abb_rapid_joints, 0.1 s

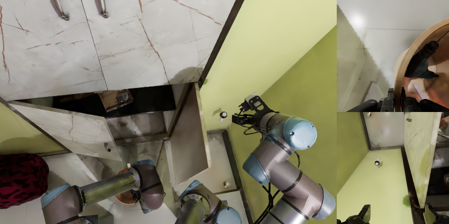R joints 44 -127 109 -95 -71 -40, 370 -379 1212, 49 -5 -87, 3 100 -3, 87. L joints 18 29 68 -179 -88 -76, 253 -24 79, 0 13 -99, -6 99 13, 13. Camera 102 25 1999, 35 -13 -93, -10 -99 10
T_ROB_R: MoveAbsJ [43.7,-127.2,109.3,-94.6,-71.3,-40.4], vmax, fine, tool0;
T_ROB_R: g_MoveTo 87.1;
T_ROB_L: MoveAbsJ [17.8,28.8,67.8,-179.1,-88.5,-75.6], vmax, fine, tool0;
T_ROB_L: g_MoveTo 12.5;

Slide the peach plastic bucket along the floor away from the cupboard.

T_ROB_L: MoveAbsJ [17.4,28.5,66.3,-177.7,-88.5,-75.9], vmax, fine, tool0;
T_ROB_L: g_MoveTo 0.2;
